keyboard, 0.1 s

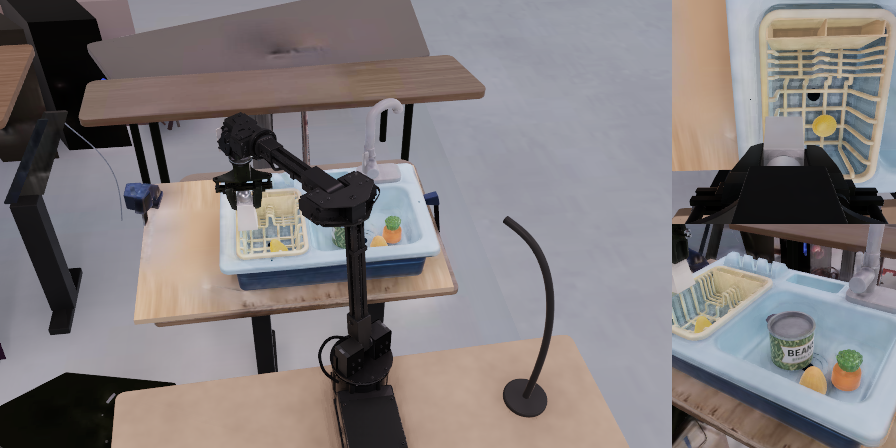R -159 794 947, 1 100 1, 99 -1 12, 29. Camera 927, 0 67 74, 100 0 0

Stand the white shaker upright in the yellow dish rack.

> d3 f9 w2 x29
